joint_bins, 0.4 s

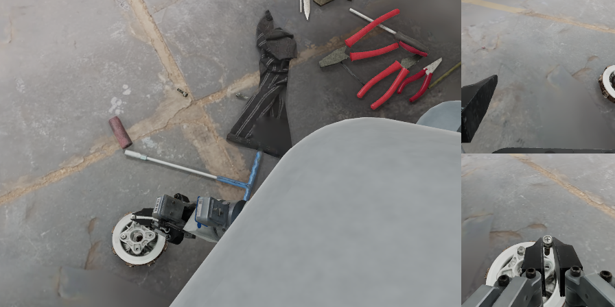R joints -85 76 7 89 2 -3 -3, 375 -43 105, 76 40 -52, 46 -89 0, 10. L joints 115 -74 -29 -123 -10 14 -1, 295 202 237, 80 -14 -58, -16 -99 1, 101. Camera 88 28 1203, 19 -25 -95, -80 -61 0

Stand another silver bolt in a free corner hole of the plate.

134 121 117 120 137 133 137 0 128 128 128 128 128 128 128 255
